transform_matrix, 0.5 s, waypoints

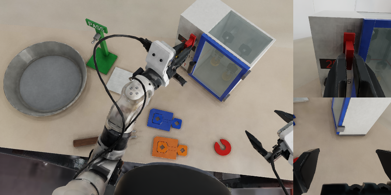R 270 -212 105, 66 54 -51, 72 -66 23, 81. L 405 0 167, 84 -54 -2, -54 -84 3, 8. Camera 72 32 681, 34 7 -94, 19 -98 0
right matrix: 0.209 0.717 0.665 0.270 0.524 -0.656 0.543 -0.212 0.825 0.235 -0.513 0.105; gripper: 0.081
left matrix: 0.034 -0.537 0.843 0.405 0.010 -0.843 -0.537 0.000 0.999 0.027 -0.023 0.167; gripper: 0.008

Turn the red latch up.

left matrix: 0.036 -0.542 0.840 0.403 0.014 -0.840 -0.543 -0.001 0.999 0.031 -0.023 0.168; gripper: 0.023
